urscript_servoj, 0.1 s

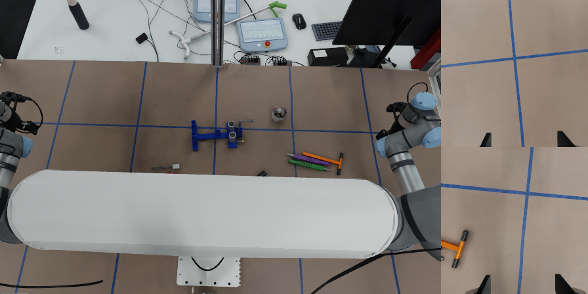R joints 83 -94 99 -96 131 1, 450 -783 186, -10 -6 -99, 8 -100 5, 88. L joints -87 -80 -106 -96 -133 -5, 446 791 243, 8 3 -100, -10 -99 -4, 87. Camera -153 -25 1505, 40 -1 -92, 2 -100 1
servoj([1.4451, -1.6335, 1.7323, -1.6733, 2.2891, 0.0116]) # right
rq_move(1) # right
servoj([-1.5210, -1.3941, -1.8416, -1.6683, -2.3249, -0.0836]) # left
rq_move(2) # left

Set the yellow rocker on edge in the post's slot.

servoj([1.4297, -1.6392, 1.7474, -1.6690, 2.2887, 0.0322]) # right
servoj([-1.5085, -1.3896, -1.8491, -1.6768, -2.3242, -0.0610]) # left
rq_move(117) # left
